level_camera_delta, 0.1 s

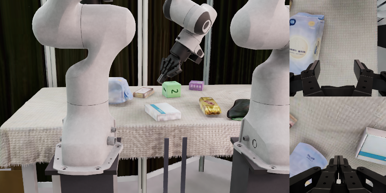R 71 261 1236, -56 82 -9, 44 20 -87, 1. L -186 99 1179, 8 100 -1, 0 -1 -100, 54. Camera 375, 0 26 97, 100 0 0

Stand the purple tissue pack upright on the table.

R487501506496509504499 L486513517500503496489
